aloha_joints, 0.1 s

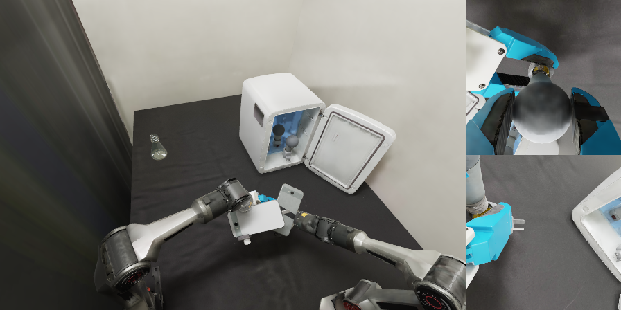R joints 17 75 -30 -47 -7 147, 328 -60 81, 63 52 -58, 77 -43 46, 40. L joints 17 93 -83 9 58 -108, 292 -29 162, 36 -30 -88, 0 95 -33, 57. Camera -130 76 869, 68 -3 -73, -2 -100 3
[0.291, 1.630, -1.446, 0.151, 1.009, -1.889, 0.43, 0.303, 1.305, -0.532, -0.815, -0.124, 2.560, 0.30]

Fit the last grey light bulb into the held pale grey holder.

[0.282, 1.640, -1.435, 0.176, 1.018, -1.911, 0.35, 0.303, 1.305, -0.532, -0.817, -0.124, 2.562, 0.00]
